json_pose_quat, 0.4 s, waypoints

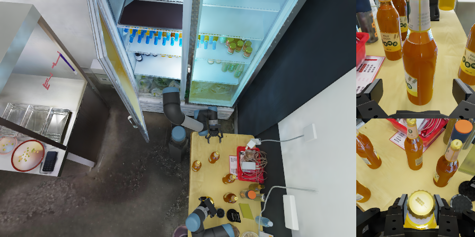R 28 -136 323, 55 15 -82, 27 -96 0, 32. L 262 265 116, -23 -88 -42, -97 26 -1, 85. Camera -157 -30 1695, 12 35 -93, 95 -32 0
{"right": {"position": [0.028, -0.136, 0.323], "rotation": [0.040, -0.945, -0.128, -0.297], "gripper": 0.032}, "left": {"position": [0.262, 0.265, 0.116], "rotation": [0.424, 0.511, -0.670, 0.333], "gripper": 0.085}}

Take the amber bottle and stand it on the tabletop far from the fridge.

{"right": {"position": [-0.022, -0.205, 0.249], "rotation": [0.040, -0.944, -0.125, -0.301], "gripper": 0.000}, "left": {"position": [0.260, 0.266, 0.112], "rotation": [0.427, 0.515, -0.667, 0.328]}}
